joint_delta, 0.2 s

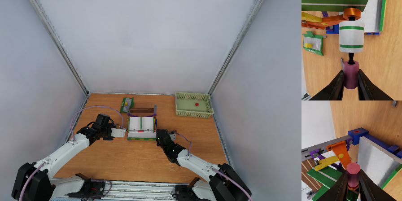R joints 41 76 34 9 19 111, 318 -100 129, 80 28 -53, -55 -2 -83, 15. L joints -21 76 51 -32 3 71, 311 179 130, 49 -24 -84, -87 -2 -50, 20. Camera -51 -64 895, 63 2 -77, 3 -100 0

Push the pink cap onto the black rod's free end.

R500500500500500500485 L480510507502486481480
